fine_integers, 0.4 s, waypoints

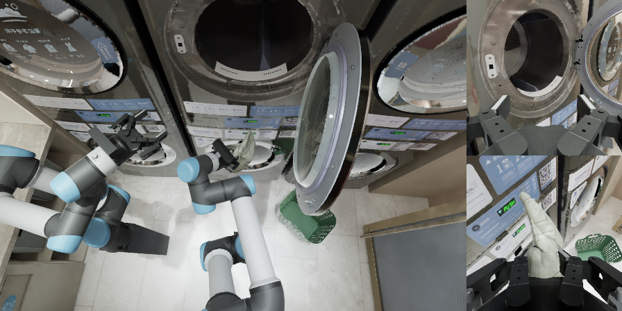R 344 -232 1171, 52 -49 -70, -74 -66 -9, 24. L 289 -8 1517, 77 -64 -9, -64 -77 0, 85. Camera -64 -263 2198, 37 3 -93, 8 -100 0
34421,-23200,117062,24411,-11484,10659,2372,28929,-792,151680,19075,-6898,17490,8491

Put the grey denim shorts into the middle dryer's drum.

37106,-23494,133220,25485,-8194,14242,40,28929,-801,151656,19076,-6903,17490,8500
